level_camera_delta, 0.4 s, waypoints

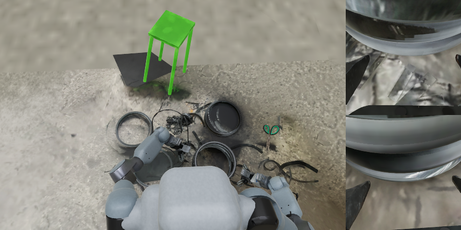R 356 1435 137, -67 68 30, 40 -1 92, 101. L 106 1437 247, 66 68 -31, -41 0 -91, 101. Camera 1460, -2 94 35, 100 2 0

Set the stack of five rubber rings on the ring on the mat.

R491515503500500500500 L509515493500500500500
